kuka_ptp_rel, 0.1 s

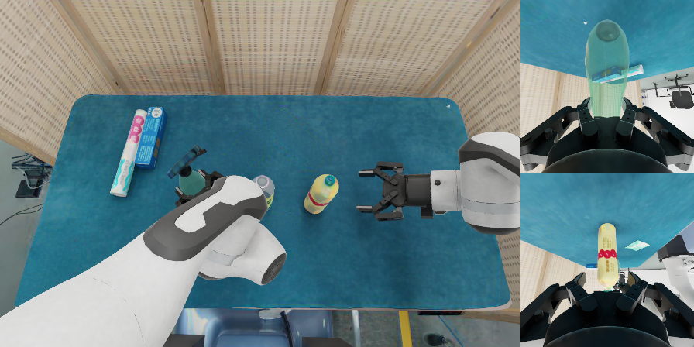R joints -38 13 12 -132 57 107 -8, 475 -271 186, 14 85 -51, -99 16 0, 85. L joints -18 3 -14 -147 88 118 -10, 483 159 194, 64 63 -44, -69 72 1, 59. Camera 244 -20 890, 36 1 -93, 2 -100 0

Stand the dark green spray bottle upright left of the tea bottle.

R: GRIP(85.0)
L: PTP_REL {A1 -0.02, A2 0.36, A3 0.00, A4 0.04, A5 0.18, A6 -0.08, A7 -0.33}
L: GRIP(18.8)
